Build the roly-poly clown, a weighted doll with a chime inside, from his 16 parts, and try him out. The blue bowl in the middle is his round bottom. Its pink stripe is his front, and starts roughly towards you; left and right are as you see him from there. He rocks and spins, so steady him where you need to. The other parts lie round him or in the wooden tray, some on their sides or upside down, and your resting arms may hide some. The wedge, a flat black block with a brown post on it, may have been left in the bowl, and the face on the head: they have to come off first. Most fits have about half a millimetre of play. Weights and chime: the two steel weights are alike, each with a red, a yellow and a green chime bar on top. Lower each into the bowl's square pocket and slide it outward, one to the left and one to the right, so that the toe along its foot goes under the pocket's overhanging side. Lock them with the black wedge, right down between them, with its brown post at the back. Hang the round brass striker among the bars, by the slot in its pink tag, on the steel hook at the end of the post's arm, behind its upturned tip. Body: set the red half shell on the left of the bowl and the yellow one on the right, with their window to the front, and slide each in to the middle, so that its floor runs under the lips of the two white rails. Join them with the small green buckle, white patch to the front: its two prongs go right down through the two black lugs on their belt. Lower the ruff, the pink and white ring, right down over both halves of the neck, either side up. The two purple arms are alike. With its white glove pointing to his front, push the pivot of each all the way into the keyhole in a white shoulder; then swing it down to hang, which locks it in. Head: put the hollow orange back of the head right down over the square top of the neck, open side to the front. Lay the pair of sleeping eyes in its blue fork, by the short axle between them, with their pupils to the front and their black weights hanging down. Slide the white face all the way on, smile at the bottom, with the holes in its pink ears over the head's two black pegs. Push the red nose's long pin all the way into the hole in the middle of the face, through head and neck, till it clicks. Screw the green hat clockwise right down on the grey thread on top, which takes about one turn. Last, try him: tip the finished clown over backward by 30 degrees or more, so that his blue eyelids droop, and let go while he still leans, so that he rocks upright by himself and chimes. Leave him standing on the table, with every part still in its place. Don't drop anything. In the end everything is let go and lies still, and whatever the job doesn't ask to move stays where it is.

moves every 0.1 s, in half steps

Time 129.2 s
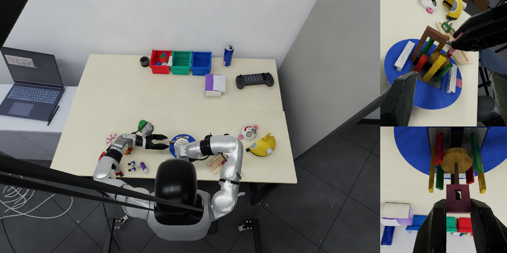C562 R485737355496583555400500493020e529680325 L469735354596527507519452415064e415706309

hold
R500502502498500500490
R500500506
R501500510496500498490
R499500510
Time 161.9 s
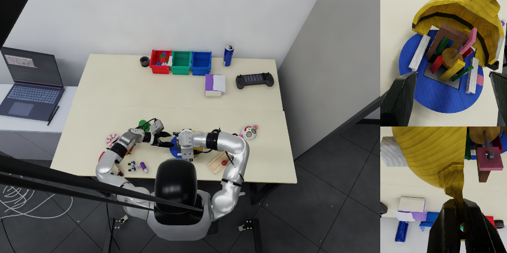C562 R492729360503586552400503499006e534678324 L474739358586550509530464412064e417703314

R484500495498496506495
R486500495498496506495
R486500497498496506495
R484500497498496506495
R484500495498494506495
R486500497500496506495
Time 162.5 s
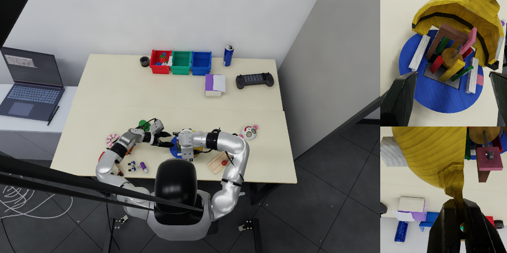C562 R492729361502586552400503499006e534678324 L474739358586550509530464412064e417703314

R490500497500496506495
R496500496498496506495
R502502496498496504495
R508502496
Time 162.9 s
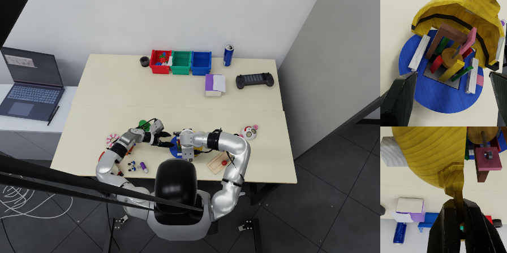C562 R492729360500586551400501498006e535678323 L474739358586550509530464412064e417703314

R506502496
R512502497
R516502497
R514502497
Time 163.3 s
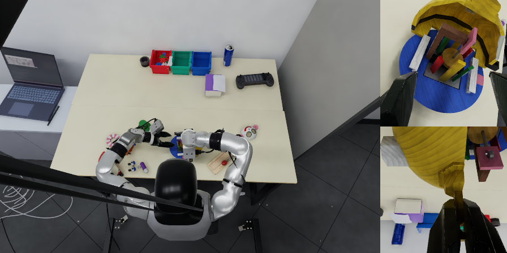C562 R493729360497586551400498497006e537678323 L474739358586550509530464412064e417703314

R518502497
R522502499
R520502497
R516502497500500494495
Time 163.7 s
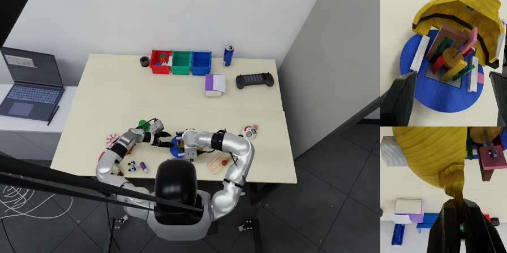C562 R494729360496586551400497496006e538678322 L474739358586550509530464412064e417703314

R514502497
R512502497
R512502499498502494495
R512502499498502494495
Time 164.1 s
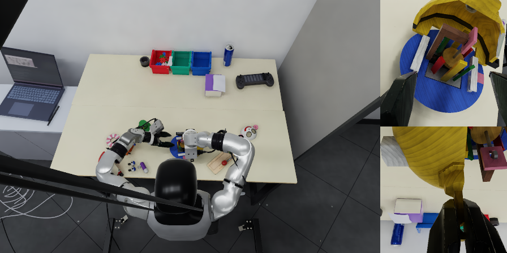C562 R494729360496586551400498496006e539678322 L474739358586550509530464412064e417703314

R512502499
R506500500
R504500500
hold
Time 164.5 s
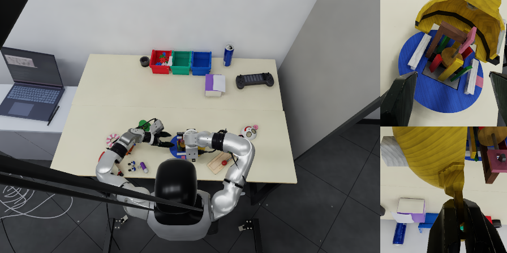C562 R495729360498586551400500496006e539678322 L474739358586550509530464412064e417703314

hold
hold
R500500498500504500495
R500500496500508500495
R500498496500510500495
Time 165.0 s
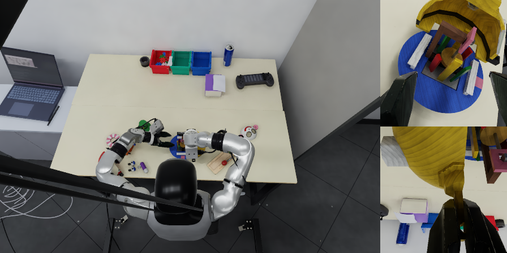C562 R496729360500586551400501499006e539678322 L474739358586550509530464412064e417703314

R498498494500510500495
R498496494500510500495
R500492494498508500495
R508488494
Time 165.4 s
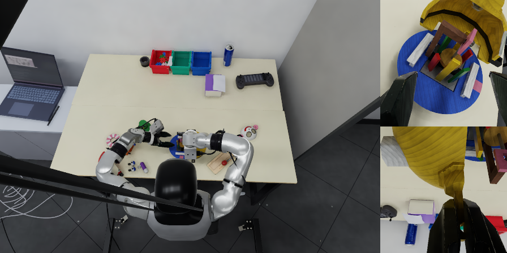C562 R497729359504586550400502505006e538677322 L474739358586550509530464412064e417703314

R514484493498498500495
R506484496
R494488498
R490492499
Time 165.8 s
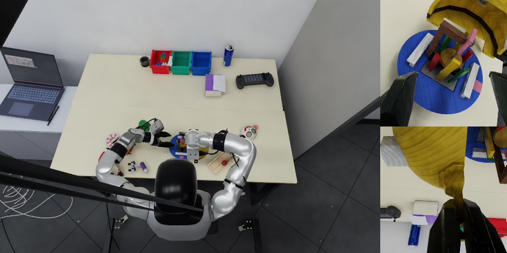C562 R499728359505587549400503505006e540676321 L474739358586550509530464412064e417703314

R490492501
R490490501
R490490503
R492492502
